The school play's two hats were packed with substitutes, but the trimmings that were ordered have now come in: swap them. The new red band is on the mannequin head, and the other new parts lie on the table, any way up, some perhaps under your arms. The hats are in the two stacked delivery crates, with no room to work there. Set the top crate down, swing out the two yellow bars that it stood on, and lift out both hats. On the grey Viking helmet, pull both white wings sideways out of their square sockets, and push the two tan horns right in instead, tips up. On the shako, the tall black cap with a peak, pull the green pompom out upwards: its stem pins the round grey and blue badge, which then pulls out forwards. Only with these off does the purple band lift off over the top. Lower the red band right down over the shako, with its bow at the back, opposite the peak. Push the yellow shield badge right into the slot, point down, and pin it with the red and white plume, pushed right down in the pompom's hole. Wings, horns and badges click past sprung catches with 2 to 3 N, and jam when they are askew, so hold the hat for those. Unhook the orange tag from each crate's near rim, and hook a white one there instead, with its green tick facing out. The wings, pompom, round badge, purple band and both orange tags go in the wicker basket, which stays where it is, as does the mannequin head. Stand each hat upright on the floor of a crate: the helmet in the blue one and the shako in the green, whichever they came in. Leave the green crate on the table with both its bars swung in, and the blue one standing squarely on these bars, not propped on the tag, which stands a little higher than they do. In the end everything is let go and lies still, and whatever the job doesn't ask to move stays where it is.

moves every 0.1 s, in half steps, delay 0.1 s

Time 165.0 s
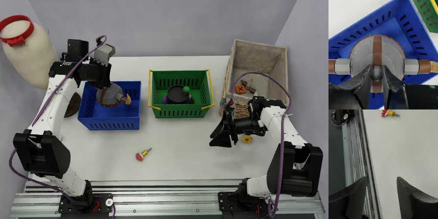C558 R540695339407536501520549585043 L442679393536572560587498450015

L500572497506502495490
L501580504506502495490
L502576517510502493490
L503568524512502495490
L503560527513502494490
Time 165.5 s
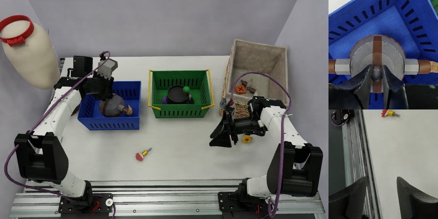C558 R540695339407536501520549585043 L442695390536573558586497450015

L504558526512502495490
L503560524510502493490
L504564523507502496490
L505562520504502496490
L503562521
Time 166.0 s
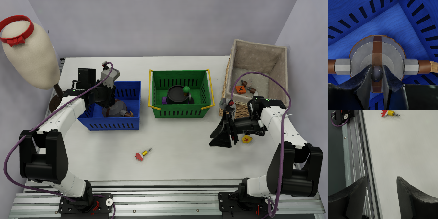C558 R540695339407536501520549585043 L442707391537570561586499449015

L503556519
L502548514
L502534511
L502524509
L502518509
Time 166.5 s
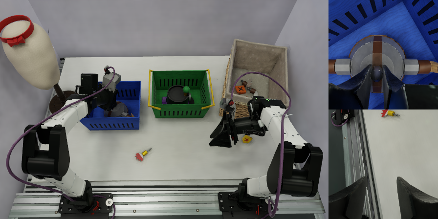C558 R540695339407536501520549585043 L442713392537569562586500449015

L503520506
L503522503495500497524
L501524501495500497524
L501522501495500497522
L500522494493500498500
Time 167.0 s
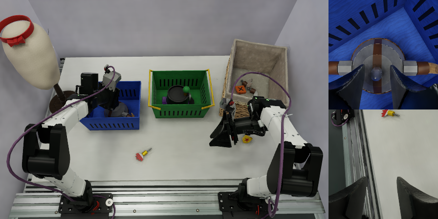C558 R540695339407536501520549585043 L443712394538567564586501449037

L498522489492500500500
L496514490492498500500
L496510490494498500500
L496484490
L499458490
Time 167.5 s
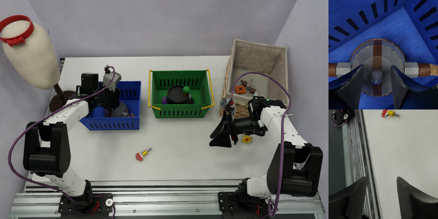C558 R540695339407536501520549585043 L443714395538567563586499449038

L498426491
L499386501
L525360513507494499500
L550354514508490500500
L573382512504484502500
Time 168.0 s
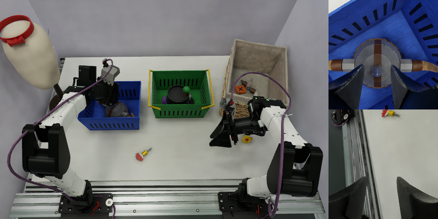C558 R540695339407536501520549585043 L443703395538569562587497450038

L584412510503482503500
L579438510500476503500
L570460518498472504500
L568468525497468505500
L572468529500470506500
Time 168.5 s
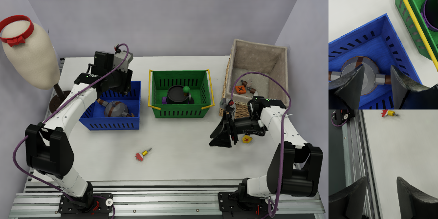C558 R540695339407536501520549585043 L460690398534567566590497456038

L575466530503470506500
L573468531504468504500
L572470529507468505500
L574478528507466505500
L575482527507466505500
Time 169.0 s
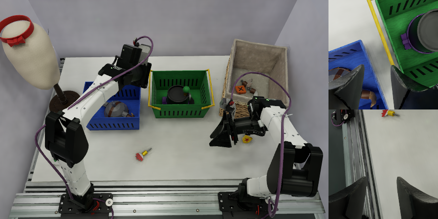C558 R540695339407536501520549585043 L477688404525568569595498467038

L574484525507466505500
L571496519507464505496
L567510509507462505500
L561518502508462506500
L541530492508464506500
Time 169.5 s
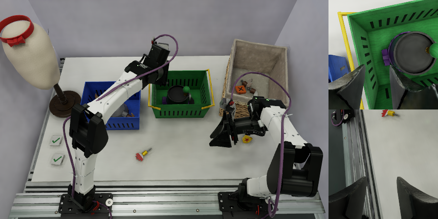C558 R540695339407536501520549585043 L494691408514568572598498482035

L521534487508468506500
L504530486510472505500
L496528490511476503500
L497516494511482503500
L501504501513486502500
